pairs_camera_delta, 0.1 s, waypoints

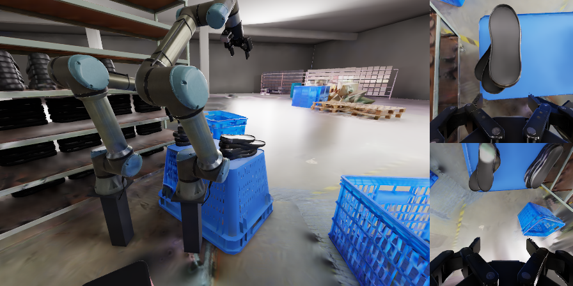R 133 -456 932, 30 48 82, -77 -38 50, 88. L -265 -139 1203, 14 88 44, 72 21 -66, 87. Camera 920, -1 -95 -32

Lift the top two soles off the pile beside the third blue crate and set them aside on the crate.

R: position x=+0 y=+0 z=+0 rotation rx=+0.0 ry=+0.0 rz=+0.1 | L: position x=+0 y=+26 z=+9 rotation rx=-0.2 ry=-0.1 rz=+0.3 grip=+1
